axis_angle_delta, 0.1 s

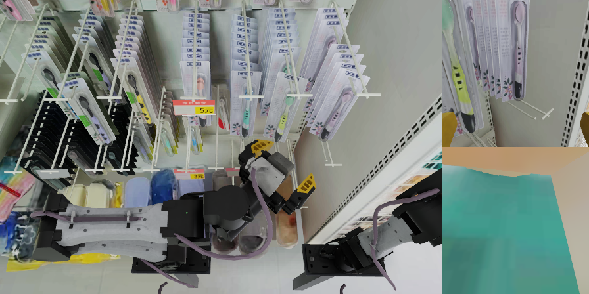R 270 -508 789, 83 -1 -56, -3 -100 -2, 94. L 129 -39 817, 72 -70 -1, -70 -72 -2, 93. Camera -151 80 1371, 49 2 -87, 1 -100 -2

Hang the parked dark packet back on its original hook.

done
